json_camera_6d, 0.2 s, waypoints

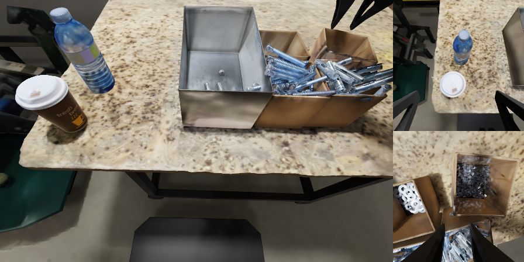R 310 -227 366, 12 43 89, 96 18 -22, 33. L -276 -135 176, -1 -16 99, 100 2 1, 99. Base. Camera 358, 2 -52 -85
{"right": {"position": [0.310, -0.227, 0.366], "rotation": [0.253, -0.883, 0.396, 0.960, 0.178, -0.217], "gripper": 0.033}, "left": {"position": [-0.276, -0.135, 0.176], "rotation": [0.022, -0.987, -0.162, 1.000, 0.021, 0.009], "gripper": 0.099}, "base": [0.000, 0.000, 0.000]}

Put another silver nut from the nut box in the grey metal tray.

{"right": {"position": [0.330, -0.227, 0.366], "rotation": [0.278, -0.880, 0.385, 0.950, 0.194, -0.243], "gripper": 0.034}, "left": {"position": [-0.276, -0.135, 0.177], "rotation": [0.022, -0.987, -0.162, 1.000, 0.021, 0.009], "gripper": 0.099}, "base": [0.000, 0.000, 0.001]}
